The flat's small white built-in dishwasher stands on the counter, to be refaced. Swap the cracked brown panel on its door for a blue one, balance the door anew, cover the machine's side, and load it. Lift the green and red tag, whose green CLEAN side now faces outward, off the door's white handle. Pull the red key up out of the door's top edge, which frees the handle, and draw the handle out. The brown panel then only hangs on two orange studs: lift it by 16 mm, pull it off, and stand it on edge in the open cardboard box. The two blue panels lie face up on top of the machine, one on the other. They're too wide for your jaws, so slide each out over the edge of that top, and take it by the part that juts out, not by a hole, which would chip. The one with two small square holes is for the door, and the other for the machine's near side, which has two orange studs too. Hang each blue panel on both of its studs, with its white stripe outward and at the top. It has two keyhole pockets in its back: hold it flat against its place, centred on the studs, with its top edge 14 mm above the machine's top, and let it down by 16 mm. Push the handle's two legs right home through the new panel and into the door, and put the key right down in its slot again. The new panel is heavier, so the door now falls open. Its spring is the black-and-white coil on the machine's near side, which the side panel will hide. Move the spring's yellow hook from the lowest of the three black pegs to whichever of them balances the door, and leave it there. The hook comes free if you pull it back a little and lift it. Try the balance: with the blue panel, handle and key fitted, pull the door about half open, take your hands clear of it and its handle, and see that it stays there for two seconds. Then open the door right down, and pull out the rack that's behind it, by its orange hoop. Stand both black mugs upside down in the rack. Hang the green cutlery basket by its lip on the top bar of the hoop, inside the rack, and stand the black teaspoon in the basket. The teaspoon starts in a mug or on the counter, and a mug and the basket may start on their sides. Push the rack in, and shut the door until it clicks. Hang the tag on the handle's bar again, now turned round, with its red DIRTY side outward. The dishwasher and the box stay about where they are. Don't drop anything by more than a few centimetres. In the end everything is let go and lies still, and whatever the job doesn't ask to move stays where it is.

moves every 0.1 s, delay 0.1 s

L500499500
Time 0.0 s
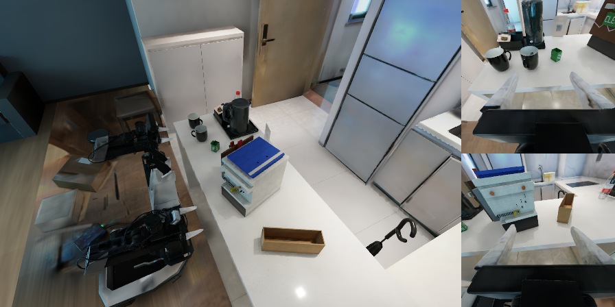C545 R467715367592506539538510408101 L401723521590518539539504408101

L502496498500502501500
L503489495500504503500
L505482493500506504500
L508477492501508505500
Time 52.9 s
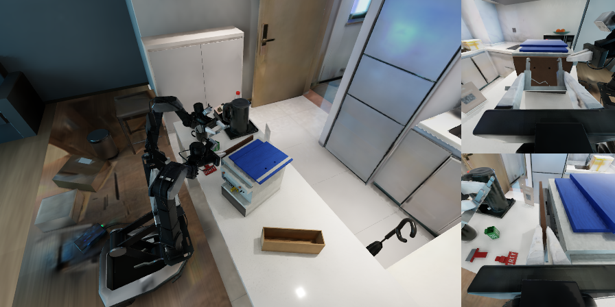C545 R492698453573526563566500425010 L485692492572495431431501428076

R500484500
R500486499
R500488499503501499491
R500490499503501499491
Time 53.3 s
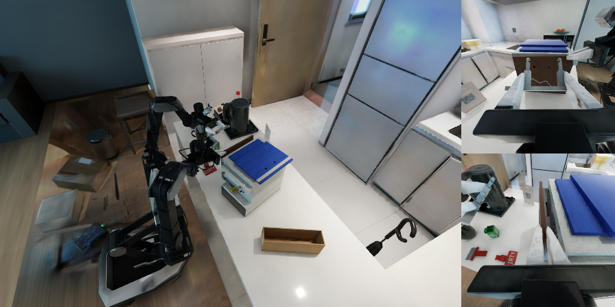C545 R492697453572529563566498425010 L485692492572495431431501428076

R500490499503501499491
R500490499503500499491
R500490499503500499491
R500491499503500499491
R500495500
hold
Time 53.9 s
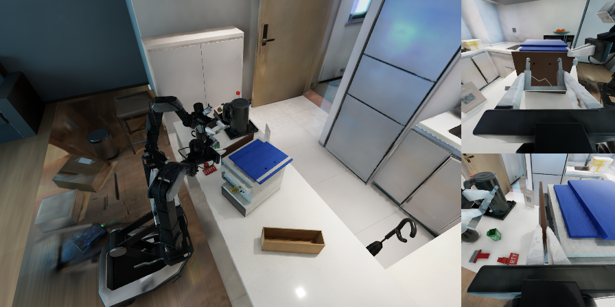C545 R492694453573526564566500425010 L485692492572495431431501428076

R500503500
R500502500
R500502500
R500502500
R500502500
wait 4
R496500505
R492500509
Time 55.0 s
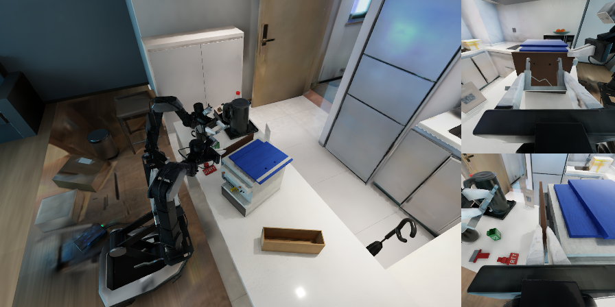C545 R492694453573526564566500425010 L485692492572495431431501428076

R491499510
R495499507
R496499505
R496498505
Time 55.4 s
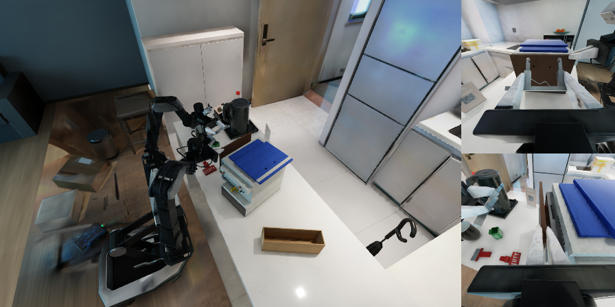C545 R490694456572527564567499425010 L485692492572495431431501428076

R495499506
R495499507
R495499507
R496499505
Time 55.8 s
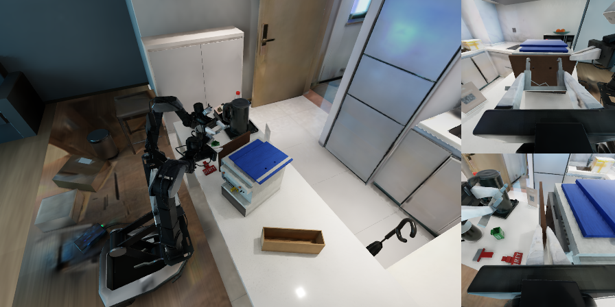C545 R488694458572526564566499425010 L485692492572495431431501428076

R498499503
R500498501
R500498500
hold
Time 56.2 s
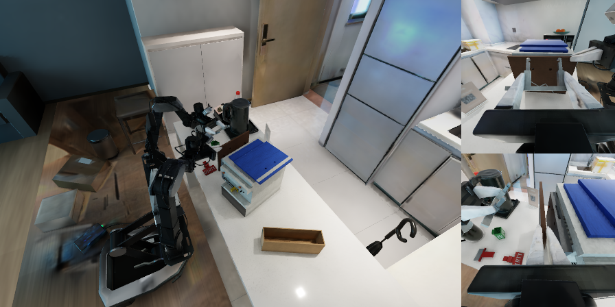C545 R487695459572527564567499425010 L485692492572495431431501428076

hold
hold
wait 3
R496476497
R492452493
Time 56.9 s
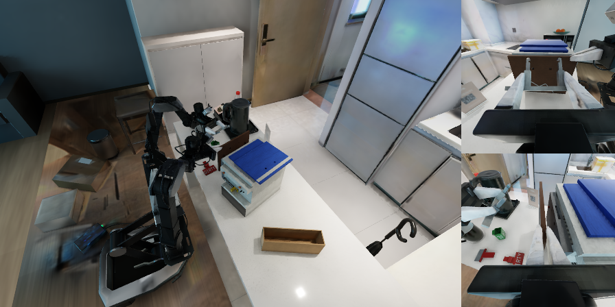C545 R487694458572527563566499425010 L485692492572495431431501428076

R489431492503500499491
R489428491504500499491
R489433491503500499491
R489436491
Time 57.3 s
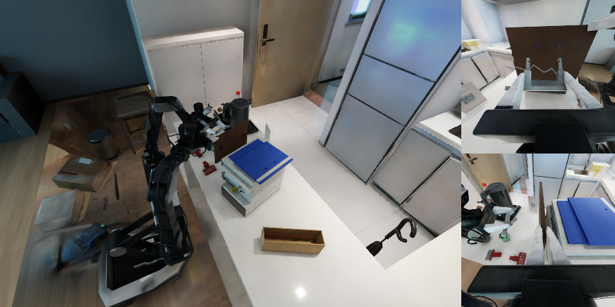C545 R483672455573527563566499425010 L485692492572495431431501428076

R490435490
R492435489502500499491
R505445479502504499491
R515455470502507500491
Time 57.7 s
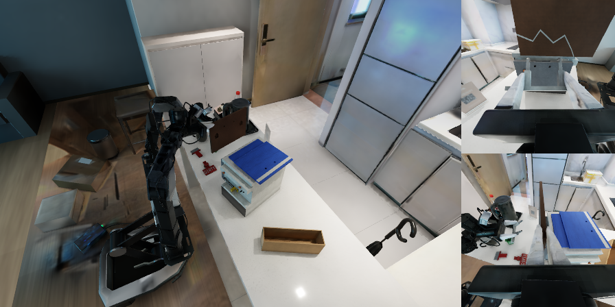C545 R480648450574525563565499424010 L485692492572495431431501428076

R523475467501508500491
R527489469501508500491
R527499469499508500491
R519500477499506500491
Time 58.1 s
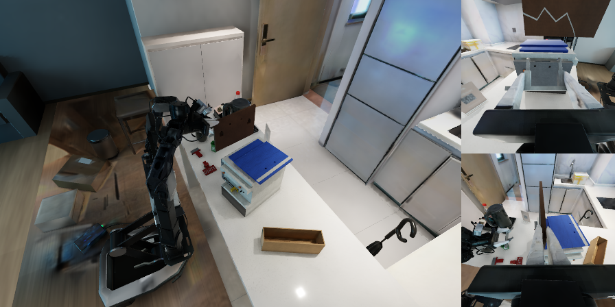C545 R488639438579524556558501418010 L485692492572495431431501428076

R519501477499506500491
R522503474499506500491
R527503469499508500491
R520501476499506500491
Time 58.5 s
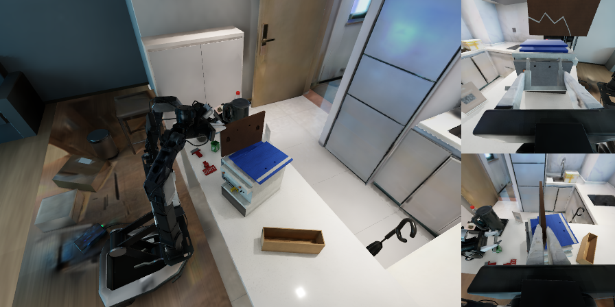C545 R497639428584525548550501413010 L485692492572495431431501428076

R520500476499506500491
R523502474499507500491
R527503468499509500491
R519502477500506500491
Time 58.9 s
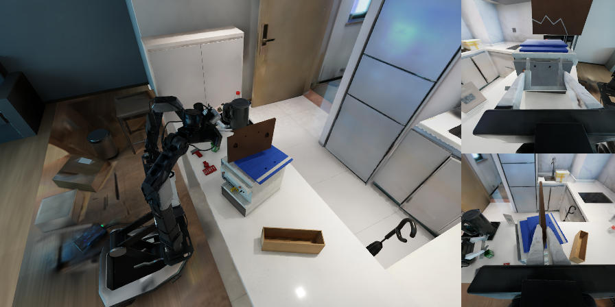C545 R504639420587525542543501410010 L485692492572495431431501428076

R519501477499506500491
R522502474499506500491
R527502467499508499491
R519501475500506499491
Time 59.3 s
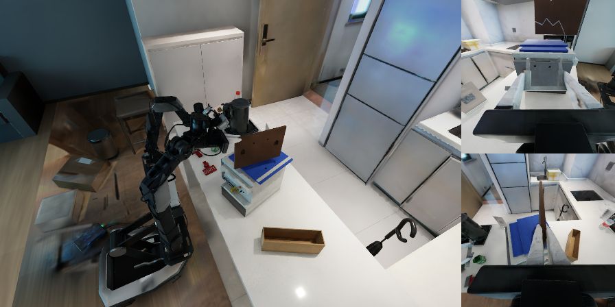C545 R512640411590526536537501407010 L485692492572495431431501428076

R519501476500507500491
R522502474499507500491
R527502468499508500491
R520503477499506500491
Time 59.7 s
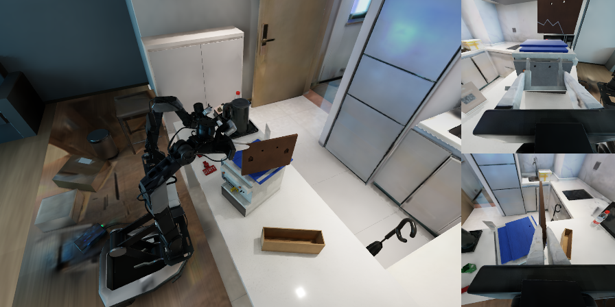C545 R519640401593525528529501404010 L485692492572495431431501428076

R521503477499507500491
R524503475499507501491
R528503469499508501491
R521503477499506500491
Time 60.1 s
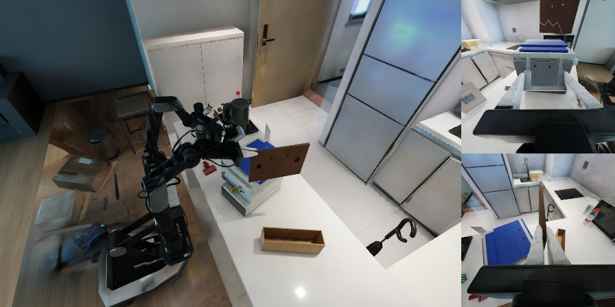C545 R527640392595525520521501402010 L485692492572495431431501428076

R520506477499506500491
R523508474499506500491
R527510468499508501491
R520510478499506501491
